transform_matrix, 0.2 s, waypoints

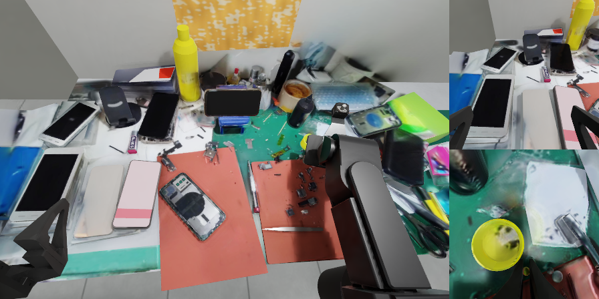R 595 -287 14, 48 -26 -84, -31 -94 11, 6. L 441 242 148, 94 2 -35, 2 -100 0, 99. Camera 364 -4 422, 52 -9 -85, -6 -100 7
right matrix: 0.820 -0.308 0.483 0.595 -0.203 -0.944 -0.258 -0.287 0.536 0.114 -0.837 0.014; gripper: 0.006
left matrix: 0.346 0.024 0.938 0.441 0.005 -1.000 0.024 0.242 0.938 -0.004 -0.346 0.148; gripper: 0.099

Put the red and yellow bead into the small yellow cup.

right gripper: 0.000
